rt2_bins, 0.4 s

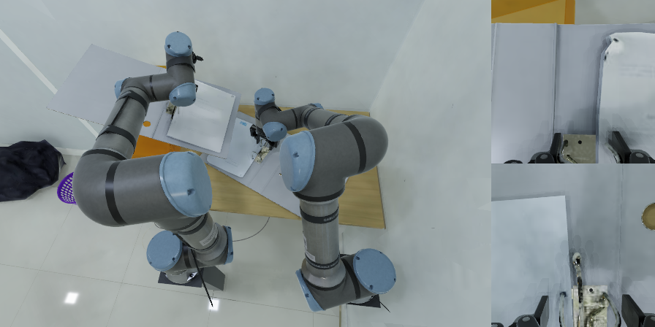R 540 35 31, 0 0 -100, -46 -89 0, 70. L 577 378 306, 29 35 -89, -1 -93 -37, 51. Camera -136 -15 1004, 50 12 -86, 10 -99 -7

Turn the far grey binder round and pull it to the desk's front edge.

0 128 128 130 128 130 128 168 128 128 128 128 128 128 224
